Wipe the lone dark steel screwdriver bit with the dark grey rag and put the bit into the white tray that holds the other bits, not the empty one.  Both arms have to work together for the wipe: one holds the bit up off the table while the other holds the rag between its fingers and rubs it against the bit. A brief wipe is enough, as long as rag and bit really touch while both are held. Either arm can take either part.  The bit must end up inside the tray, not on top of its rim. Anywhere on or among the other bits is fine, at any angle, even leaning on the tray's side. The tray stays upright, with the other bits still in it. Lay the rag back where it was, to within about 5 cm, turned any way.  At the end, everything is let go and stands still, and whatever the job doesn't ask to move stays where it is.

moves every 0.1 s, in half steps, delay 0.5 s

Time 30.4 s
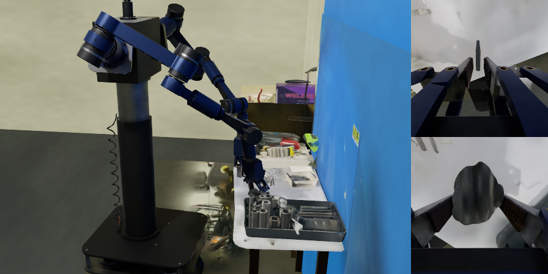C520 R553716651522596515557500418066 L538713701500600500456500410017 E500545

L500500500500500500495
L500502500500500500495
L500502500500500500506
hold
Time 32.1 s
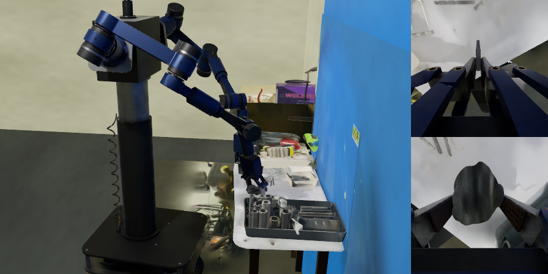C520 R551711652523596519563501422066 L539708697502600495443498418007 E500545

R488482503505488495500 L514488482491526496500
R488482503505488495500 L514488482490526494500
R488484503505490497500 L512488483492526494500
R492490502503494497500 L508492490497514497500
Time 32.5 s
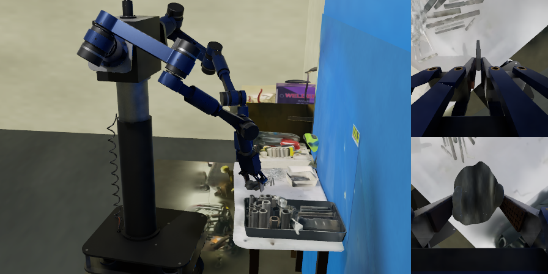C520 R550706653524594525570501429066 L542705693505599488427495432007 E500545

R494490501503496497500 L506492492495512497500
R493488504503492497500 L509490488493520496500
R492490502503492497500 L510492489495516497500
R491486504503490497500 L509490486493520497500
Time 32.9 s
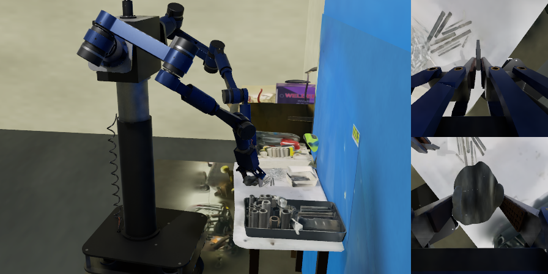C520 R548701655525591531577501436066 L545702689506598479414495450007 E500545

R489482505505490497500 L510488483491526496500
R490480502505490495500 L515484484492526494500
R492480500505488495500 L512484483492526494500
R494478501507488496500 L509480486490526494500
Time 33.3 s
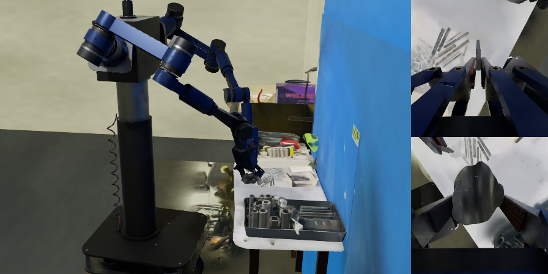C520 R546699656526590535580500440066 L547701687506597475408496462007 E500545

R496478501505490497500 L508478490490526494500
R498488500501494498500 L505486497495514497500
R500496498 L502496500
hold
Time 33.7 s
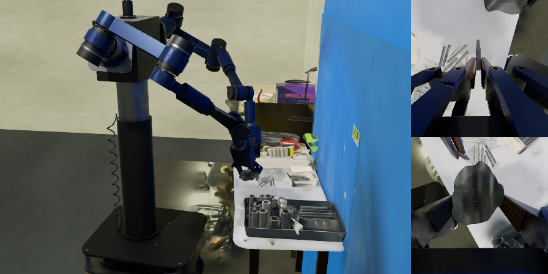C520 R544695657525588541585500448066 L549698683503595468402497482007 E500545

hold
hold
hold
R504498509
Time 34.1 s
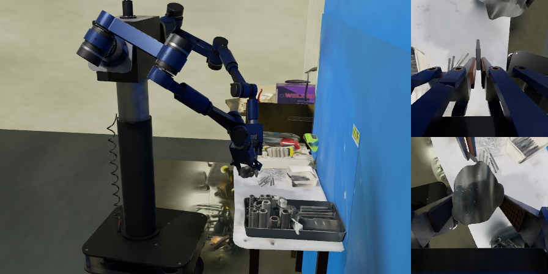C520 R543692657524586545588499453066 L550695682502593463400500496007 E500545

R506498517
R505498521
R505500521
R505502521
R505502523
R505506519
R504512516
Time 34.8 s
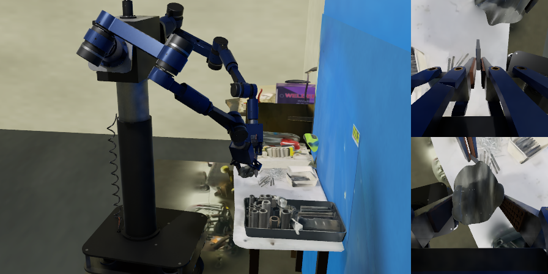C520 R543693659524586545588500453066 L550695681501593463400500496007 E500545

R512510506
R518504496
R521502493
R521502493
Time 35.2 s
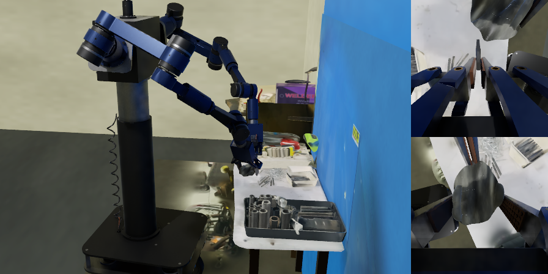C520 R544693664524586545588500453066 L550695681501593463400500496007 E500545

R502502501
R484502512
R480502511
R480502511
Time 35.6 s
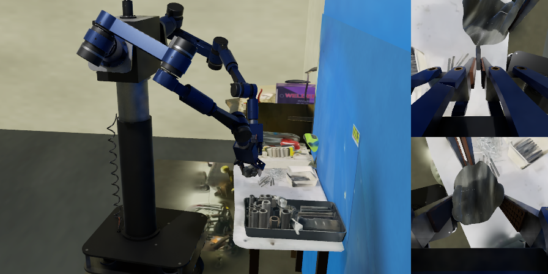C520 R548695664524586545588499453066 L550695681501593463400500496007 E500545

R499504502
R517502494
R521502491
R521502493
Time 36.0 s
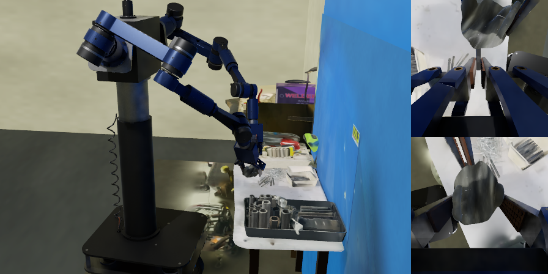C520 R547695666524586545588500453066 L550695681501593463400500496007 E500545

R502502501
R484502512
R489500507
R491500506
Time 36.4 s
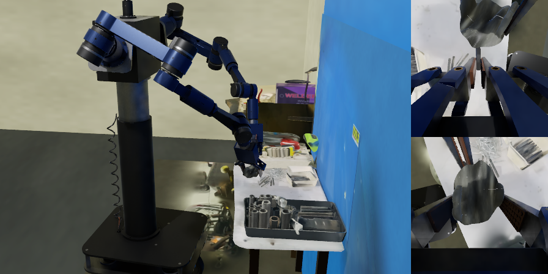C520 R549696665525586545588499453066 L550695681501593463400500496007 E500545

R485502508
R487502507
R491494496
R490486484
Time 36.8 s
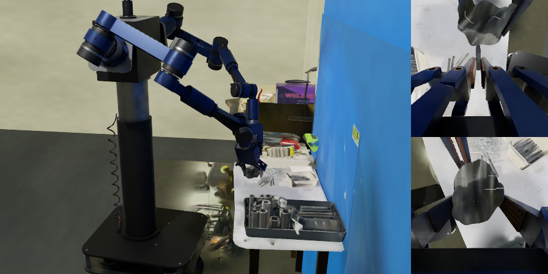C520 R549696665525586545588499453066 L550695682501593463400500496007 E500545

R491484479
R491484479
R491484479
R491486479
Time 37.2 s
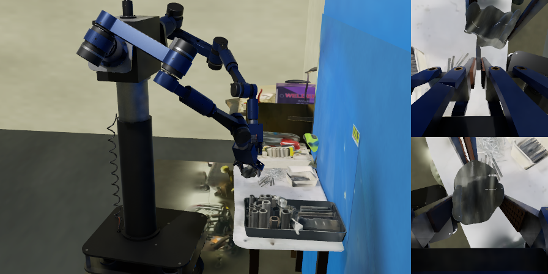C520 R546696667524586545588499453066 L551695682501593463400500496007 E500545

R495492487
R501498496
hold
hold
